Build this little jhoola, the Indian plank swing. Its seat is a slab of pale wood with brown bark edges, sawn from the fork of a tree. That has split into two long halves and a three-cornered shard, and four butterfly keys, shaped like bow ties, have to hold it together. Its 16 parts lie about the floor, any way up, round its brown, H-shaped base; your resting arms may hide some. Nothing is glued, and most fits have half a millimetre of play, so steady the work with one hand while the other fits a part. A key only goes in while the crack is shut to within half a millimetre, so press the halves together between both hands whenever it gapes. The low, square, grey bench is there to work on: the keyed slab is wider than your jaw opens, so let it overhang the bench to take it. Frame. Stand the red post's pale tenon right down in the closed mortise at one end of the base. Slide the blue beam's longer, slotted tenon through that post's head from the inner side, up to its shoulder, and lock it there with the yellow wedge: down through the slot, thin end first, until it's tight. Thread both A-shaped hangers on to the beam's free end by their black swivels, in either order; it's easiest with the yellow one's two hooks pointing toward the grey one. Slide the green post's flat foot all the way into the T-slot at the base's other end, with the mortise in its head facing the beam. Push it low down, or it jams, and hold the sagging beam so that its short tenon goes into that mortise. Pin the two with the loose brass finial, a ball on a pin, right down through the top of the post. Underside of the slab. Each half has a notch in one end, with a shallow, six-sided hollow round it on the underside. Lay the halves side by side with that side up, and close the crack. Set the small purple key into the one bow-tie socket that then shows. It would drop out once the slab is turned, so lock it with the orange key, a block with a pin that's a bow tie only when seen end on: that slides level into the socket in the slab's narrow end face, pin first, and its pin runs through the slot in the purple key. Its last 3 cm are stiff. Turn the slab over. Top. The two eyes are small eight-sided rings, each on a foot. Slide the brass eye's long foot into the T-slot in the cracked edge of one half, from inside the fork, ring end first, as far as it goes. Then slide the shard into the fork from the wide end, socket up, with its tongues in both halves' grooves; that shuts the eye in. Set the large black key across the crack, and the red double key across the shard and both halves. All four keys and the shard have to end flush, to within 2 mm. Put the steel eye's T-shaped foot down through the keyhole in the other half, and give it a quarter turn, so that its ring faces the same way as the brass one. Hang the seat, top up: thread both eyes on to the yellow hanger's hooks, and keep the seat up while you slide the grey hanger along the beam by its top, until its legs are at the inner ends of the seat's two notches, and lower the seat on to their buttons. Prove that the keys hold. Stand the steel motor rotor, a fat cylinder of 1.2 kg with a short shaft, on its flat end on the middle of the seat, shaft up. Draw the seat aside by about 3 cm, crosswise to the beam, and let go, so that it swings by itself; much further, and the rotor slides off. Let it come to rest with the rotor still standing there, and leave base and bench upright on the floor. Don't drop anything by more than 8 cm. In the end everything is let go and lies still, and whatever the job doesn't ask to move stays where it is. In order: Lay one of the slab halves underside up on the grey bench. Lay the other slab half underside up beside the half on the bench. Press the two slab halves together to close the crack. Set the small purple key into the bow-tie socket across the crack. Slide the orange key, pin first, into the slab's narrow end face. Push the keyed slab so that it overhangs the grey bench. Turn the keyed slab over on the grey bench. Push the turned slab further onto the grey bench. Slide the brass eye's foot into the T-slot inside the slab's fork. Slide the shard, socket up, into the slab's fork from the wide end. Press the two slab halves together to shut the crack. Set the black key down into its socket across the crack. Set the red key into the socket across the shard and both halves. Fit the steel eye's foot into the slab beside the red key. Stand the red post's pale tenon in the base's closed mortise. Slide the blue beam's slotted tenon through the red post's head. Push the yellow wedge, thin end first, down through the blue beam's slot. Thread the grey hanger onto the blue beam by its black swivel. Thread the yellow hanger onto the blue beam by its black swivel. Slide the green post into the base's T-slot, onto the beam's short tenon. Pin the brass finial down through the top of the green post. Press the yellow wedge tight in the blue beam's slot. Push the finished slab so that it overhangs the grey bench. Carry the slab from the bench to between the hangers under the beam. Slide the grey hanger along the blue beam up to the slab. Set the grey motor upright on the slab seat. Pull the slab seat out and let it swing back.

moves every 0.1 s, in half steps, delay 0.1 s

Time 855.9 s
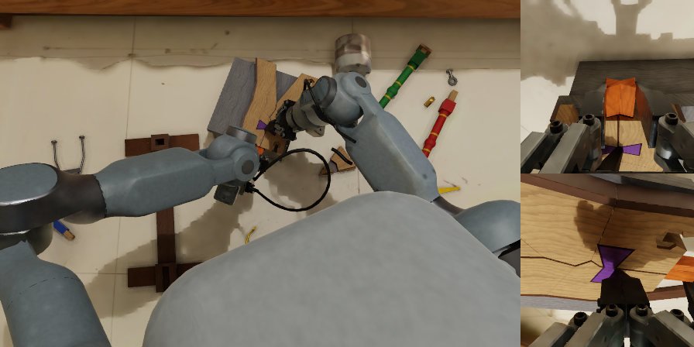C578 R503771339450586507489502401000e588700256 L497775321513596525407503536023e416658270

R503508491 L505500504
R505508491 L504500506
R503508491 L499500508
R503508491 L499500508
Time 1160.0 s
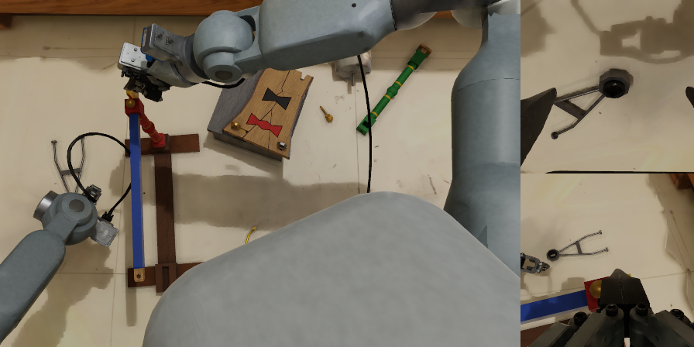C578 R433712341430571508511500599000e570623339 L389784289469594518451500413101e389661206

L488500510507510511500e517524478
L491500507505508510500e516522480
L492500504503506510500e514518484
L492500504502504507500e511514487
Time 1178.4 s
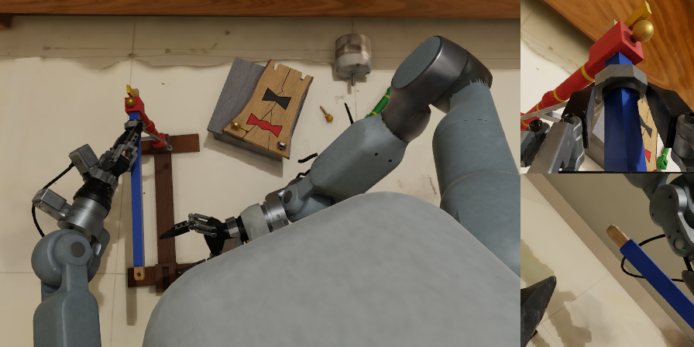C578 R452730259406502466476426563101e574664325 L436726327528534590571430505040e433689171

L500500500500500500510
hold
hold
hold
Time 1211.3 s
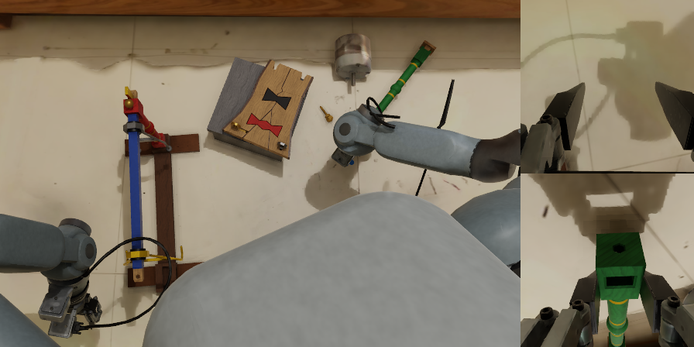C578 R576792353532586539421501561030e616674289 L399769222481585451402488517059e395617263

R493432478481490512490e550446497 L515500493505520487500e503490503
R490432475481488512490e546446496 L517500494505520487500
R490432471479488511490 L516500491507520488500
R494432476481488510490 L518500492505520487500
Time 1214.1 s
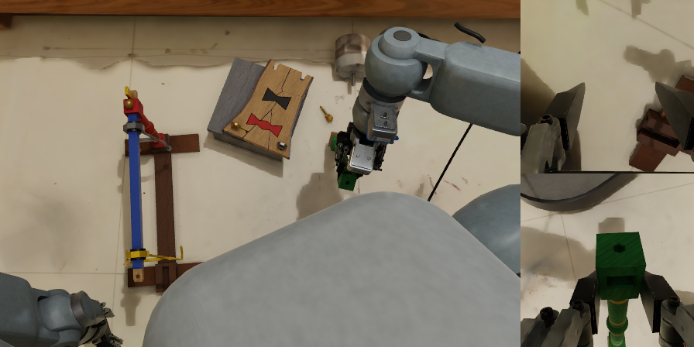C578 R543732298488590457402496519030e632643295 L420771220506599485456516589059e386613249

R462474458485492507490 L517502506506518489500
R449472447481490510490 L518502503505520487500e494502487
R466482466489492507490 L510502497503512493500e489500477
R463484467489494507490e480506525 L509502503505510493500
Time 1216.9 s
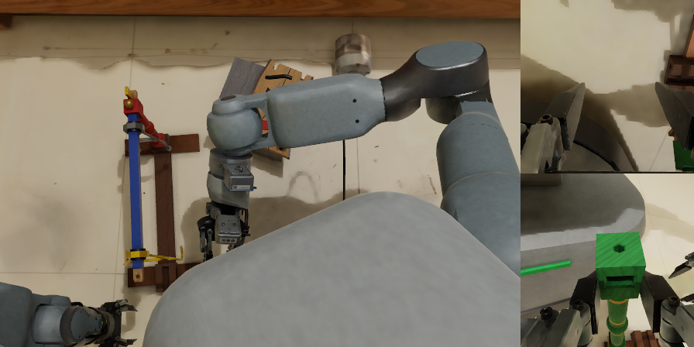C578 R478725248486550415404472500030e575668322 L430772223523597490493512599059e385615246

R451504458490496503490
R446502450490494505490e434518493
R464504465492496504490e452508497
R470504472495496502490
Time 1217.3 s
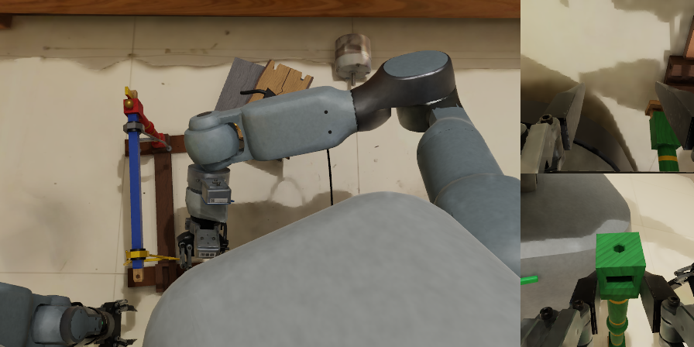C578 R469726240488545411405470498030e565672320 L430772223523597490493512599059e385615246

R470502476495498502490
R471498474493498502490
R478500479493498502490
R481502482
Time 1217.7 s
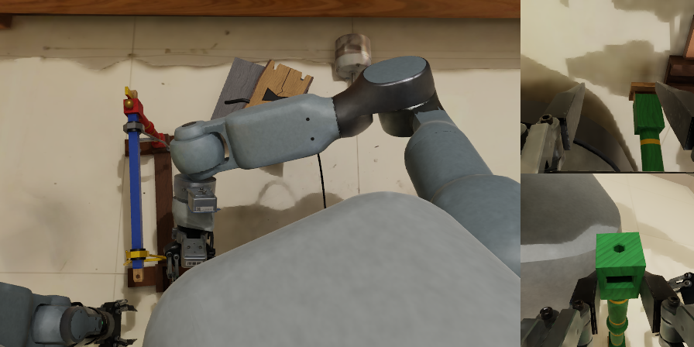C578 R464726236488542410405468498030e558673319 L430772223523597490493512599059e385615246

R487500484
R488500485497498501490
R488500487
R490500488
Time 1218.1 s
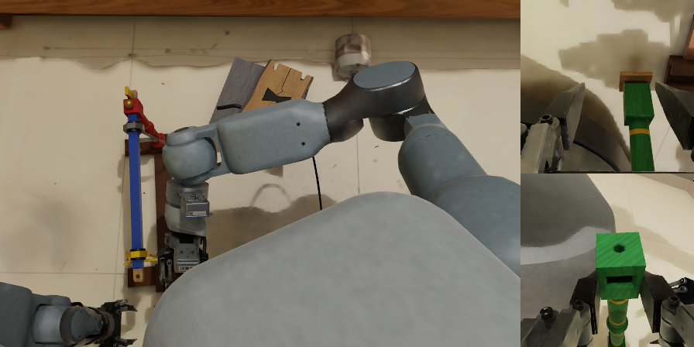C578 R461726233489540409405468497030e555675318 L430772223523597490493512599059e385615246

R490500488497500501490
R493500491
R496500492e490494503
R500500496e492492505
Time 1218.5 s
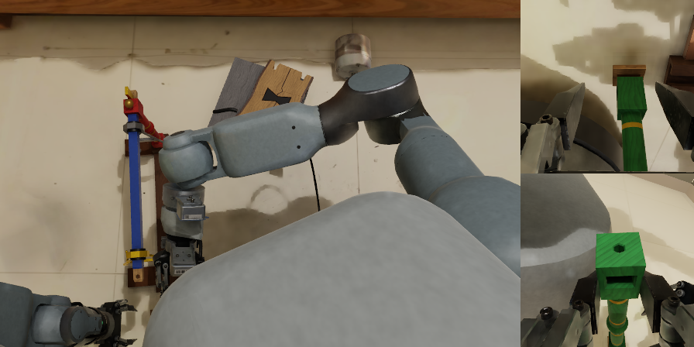C578 R459727232489539409406467498030e553675317 L430772223523597490493512599059e385615246

hold
R498496499
R498496499
hold
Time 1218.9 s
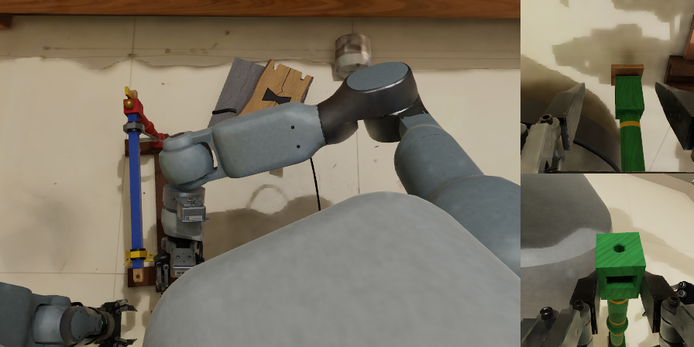C578 R459727231489539409406467498030e553675317 L430772223523597490493512599059e385615246

hold
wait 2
L519508505500500500494
L538514512502502501494
L551516517503502499490
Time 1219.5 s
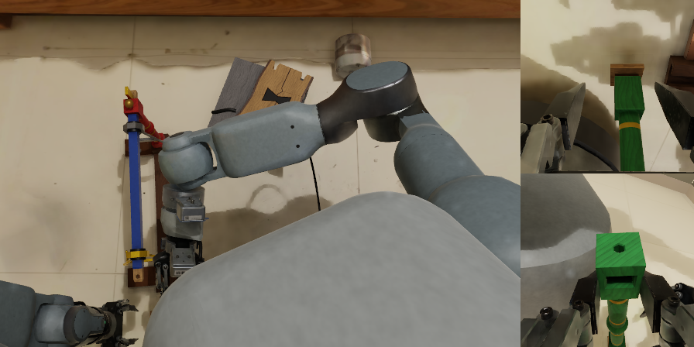C578 R459727231489539409406467498030e553675317 L432773223523597490493511599057e385616247

L549514512501500498493
L531510507501500498495
L522514504501500498495
L514518503e512524519
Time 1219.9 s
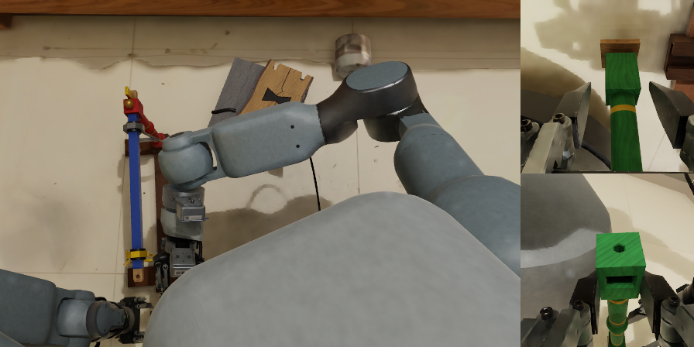C578 R459727231489539409406467498030e553675317 L440776225524597491493511599048e387621250

L512520502e512522519
L507514503
L504512500
L504512501
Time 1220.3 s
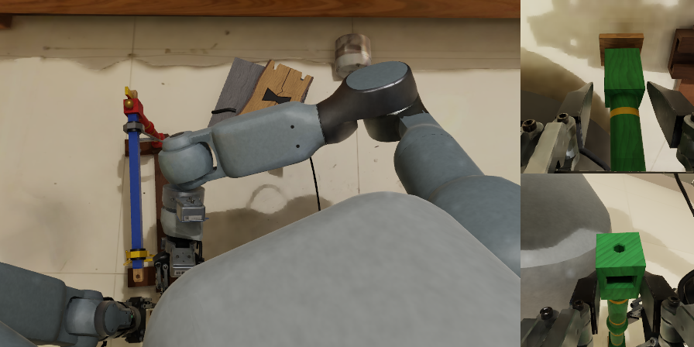C578 R459727231489539409406467498030e553675317 L442779225524597491493511599046e388625252

L502514501
L502516501
L501512503
L501506503500500500494
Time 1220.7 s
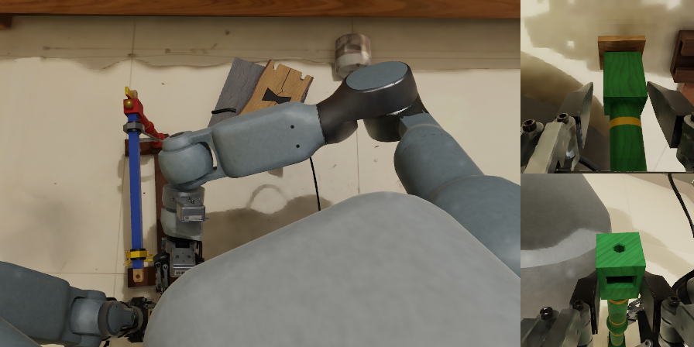C578 R459727231489539409406467498030e553675317 L442782225524597491493511599046e389628252

L501502503500500500494
hold
hold
hold
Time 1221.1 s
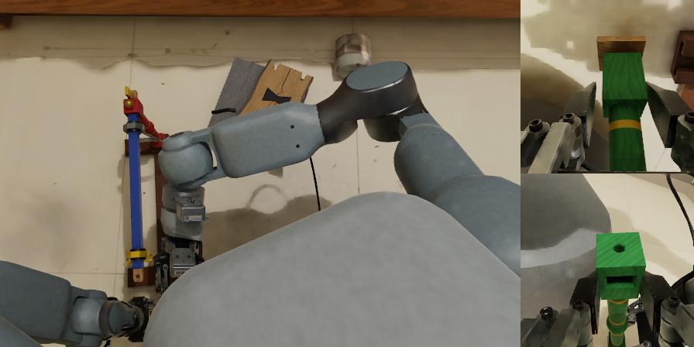C578 R459727231489539409406467498030e553675317 L442782225524597491493511599040e389629252

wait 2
L500500500500500500460
L500500500500500500460
L500500500500500500471
L500500500500500500471
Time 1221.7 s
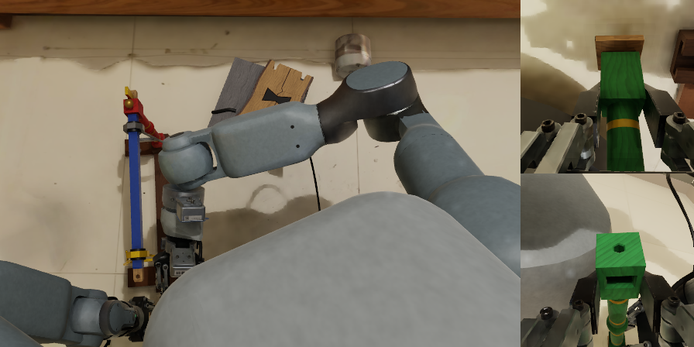C578 R459727231489539409406467498030e553675317 L442782225524597491493511599030e389629252

L500500500500500500471
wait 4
R500500500500500500515
R500500500500500500515
R500500500500500500513
R500500500500500500505
hold
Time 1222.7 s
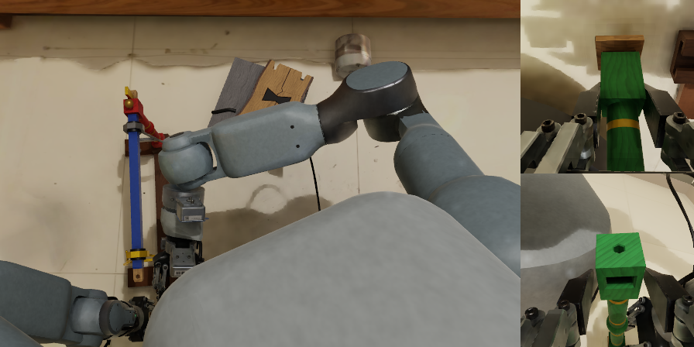C578 R459727231489539409406467498043e553675318 L442782225524597491493511599030e389629252

hold
hold
R505490527
R507478556
R504486553
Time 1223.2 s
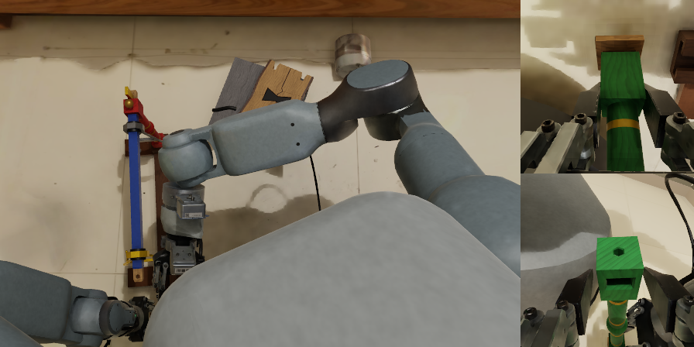C578 R460725234489538408406467497044e554674318 L442782225524597491493511599030e389629252

R519508546504510501507
R539524544504516501507
R542528543504516501505
R539528532504516501511
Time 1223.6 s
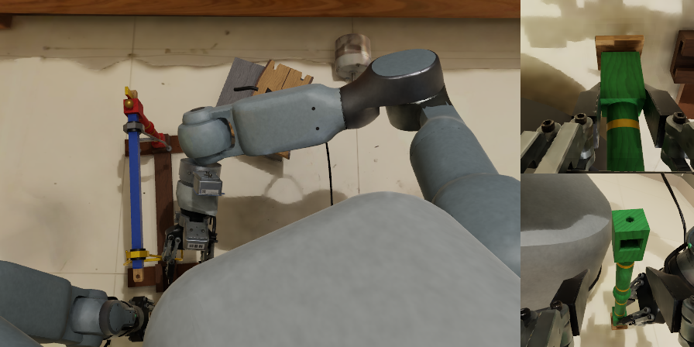C578 R464727244482540410406466504049e564671321 L442782225524597491493511599030e389629253

R544536531503520503510
R550542532504520501507 Le505500510
R543546527504522501510 L500502504502500494490e502500505
R535550526503524503509e582512462 L502504507504500489490
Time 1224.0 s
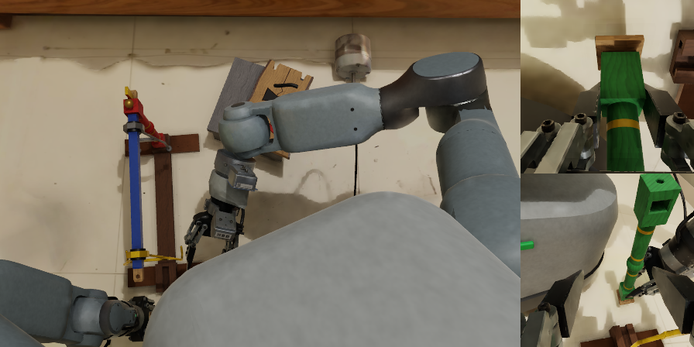C578 R471734251468543415408464516060e579671318 L443782225525596491493511599030e389629253

R536552524504522501506e573514459 L495508509506498489490
R525558520504524501511 L497508509506498489490
R513564518505526504509 L499508508505498487490
R512566513504522501507 L497508507504498489490
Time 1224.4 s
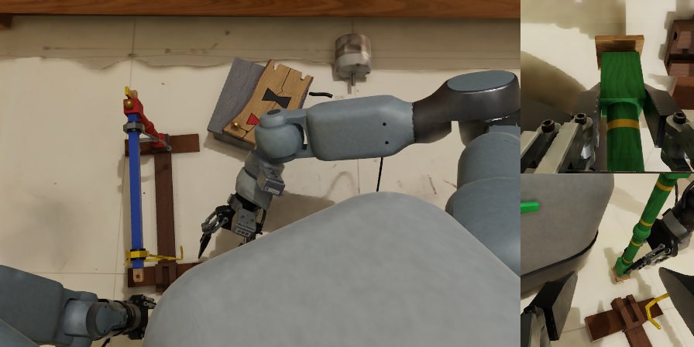C578 R476745257453545424413460530072e592673312 L444783227534594495494507600030e388629251

R505568508503522499509 L495510507504498489490e503510503
R495572509504522501508 L499508508505498487490e506512507
R498574506504522500506 L495510507506500489490
R490572503504520500506 L497512509506498489490
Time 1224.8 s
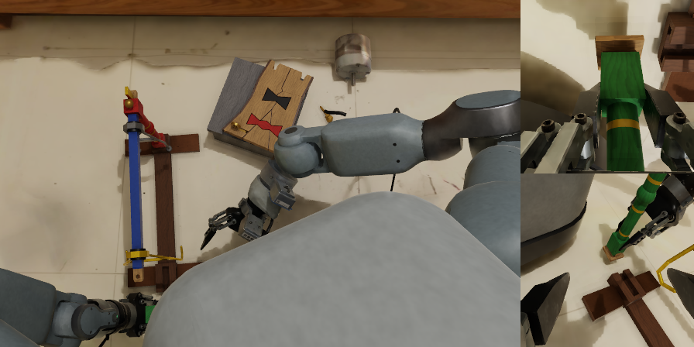C578 R475758260441546434420457542082e596677305 L444785229542591499493504600030e388631250

R482572502502518501500 L498512510505498487490
R484560503502514501500 L497510514506498489490
R482552504503510499500e482530474 L494514517505498491490e511520511
R473542503501506498500e474528479 L499516515503498493490e515522516
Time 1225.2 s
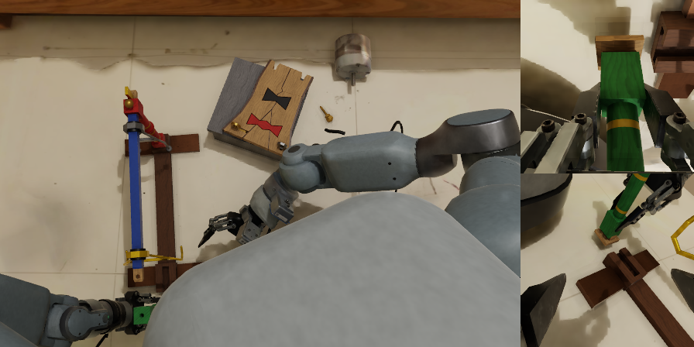C578 R471770260433547442426455550087e594682300 L445786231550587503492501600030e388635249

R471534502 L496518511502500494490
R486524503 L497510507
R488520504 L498504506
R487518501
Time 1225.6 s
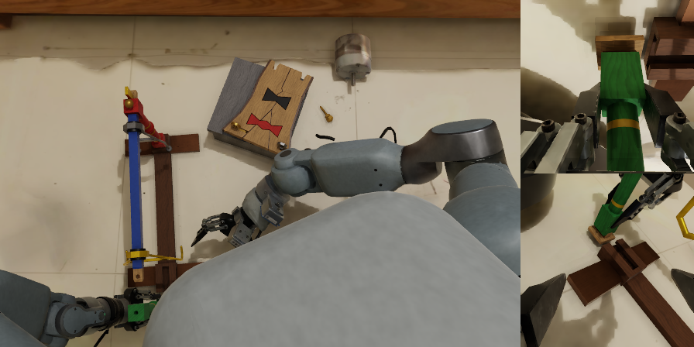C578 R466775261432547443426456551087e589686298 L444789233553585504491500600030e390638250

R485516501
R490514503
R490512503
R490512503
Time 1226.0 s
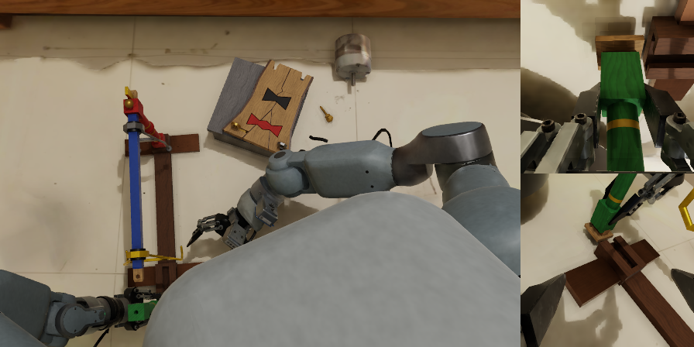C578 R464778261432547443426456551087e586688297 L444789233553585504492500600030e390638250

R489512502
R490512503 Le505502508
R497508501 Le505502508
R502504501e499494508
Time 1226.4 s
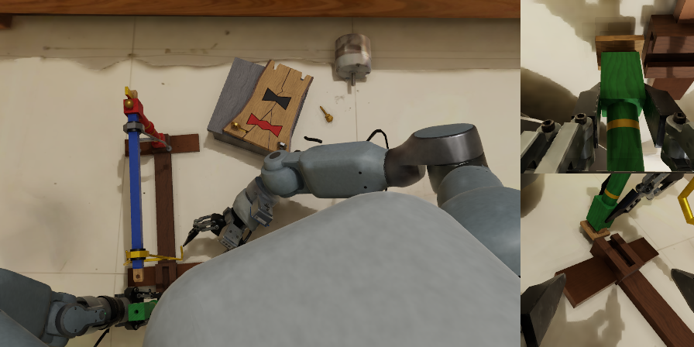C578 R461779261432547443427456551087e583689297 L444789234553585505491500600030e390638251

R504502501e501494509
R504504501
R504504501
R504504501
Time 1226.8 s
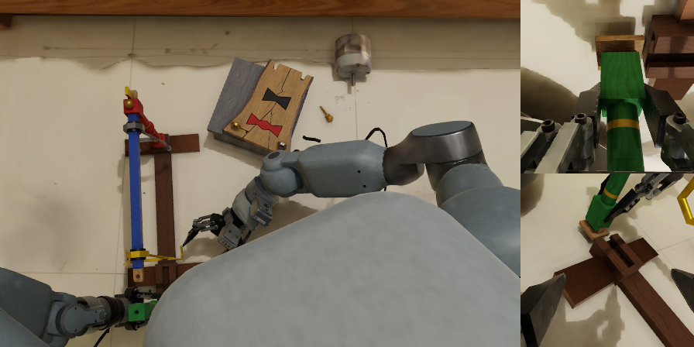C578 R461779261432547443426455551087e583688298 L444789233553585504492500600030e390638251

R504504501
R504502500
R503502499
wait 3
L498502506
L498504512
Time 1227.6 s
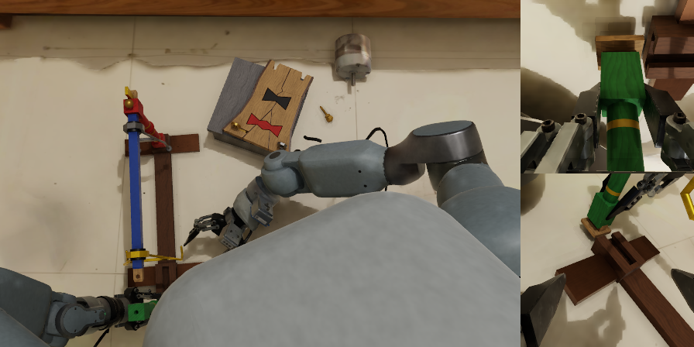C578 R462780261432547443426456551087e583688298 L444789234553585504491500600030e390638251

L498504510502502501490
L502502507
hold
L501500503
